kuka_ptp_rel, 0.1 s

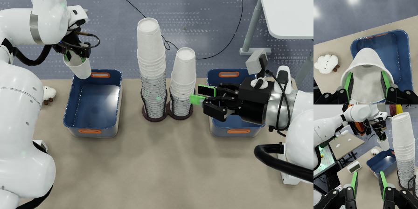R joints 54 -41 -19 -141 63 158 -58, 425 -98 454, 44 86 -26, 80 -50 -33, 44. L joints -21 37 24 -57 -15 98 14, 748 298 232, 12 -1 -99, -23 -97 -1, 56. Camera 0 -4 1058, 55 1 -83, 0 -100 -2

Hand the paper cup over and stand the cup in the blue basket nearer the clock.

R: PTP_REL {A1 0.05, A2 0.01, A3 -0.04, A4 -0.01, A5 0.01, A6 0.03, A7 -0.03}
L: GRIP(56.9)
